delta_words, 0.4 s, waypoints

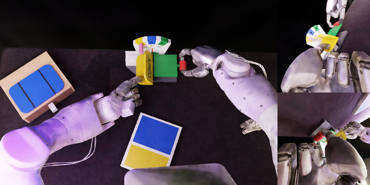R 166 994 448, -47 88 0, -1 0 -100, 30, tips -56 -75 197, -51 -111 197, -28 -77 100, -9 -79 93, 10 -87 83. L 9 987 392, 81 1 58, 0 100 -2, 5, tips -42 89 190, -43 101 190, -23 75 103, -3 77 97, 16 85 87. Camera 1050, 0 95 33, 100 0 0

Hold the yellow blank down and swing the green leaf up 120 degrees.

R right 0 tipaway 0 open 17t497507502i497494502 L up 10 near 39 tipaway 1 cw 2 tipright 1 close 5t500500500
